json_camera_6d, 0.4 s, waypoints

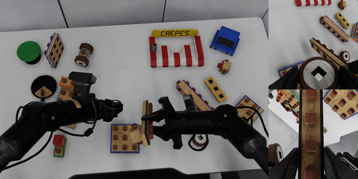R 41 94 780, -78 9 62, 31 92 26, 31. L -63 44 760, 58 -4 82, 82 10 -57, 51. Camera 940, 0 -40 -92
{"right": {"position": [0.041, 0.094, 0.780], "rotation": [0.541, -0.390, 0.745, 0.308, 0.916, 0.256], "gripper": 0.031}, "left": {"position": [-0.063, 0.044, 0.760], "rotation": [0.055, -0.994, -0.093, 0.816, 0.098, -0.570], "gripper": 0.051}}

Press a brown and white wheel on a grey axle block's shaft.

{"right": {"position": [0.040, 0.097, 0.784], "rotation": [0.540, -0.380, 0.751, 0.316, 0.919, 0.238], "gripper": 0.000}, "left": {"position": [-0.043, 0.063, 0.714], "rotation": [0.059, -0.998, -0.005, 0.686, 0.044, -0.726], "gripper": 0.010}}
